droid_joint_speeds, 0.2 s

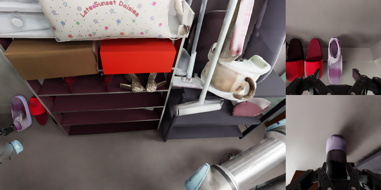R joints 20 -7 128 -254 -90 -1, 287 -706 139, 24 -65 -72, 94 35 0, 58. L joints 128 -10 78 -211 -123 23, 640 786 197, 86 -2 -50, 2 100 0, 88. Camera 87 0 1134, 62 -11 -77, -10 -99 6

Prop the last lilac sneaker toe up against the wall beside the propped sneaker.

[0.00, -0.65, 0.54, 0.61, 0.33, -0.66, 0.79, -0.16, -0.26, 0.49, -0.14, 0.35, -0.16, 0.00]
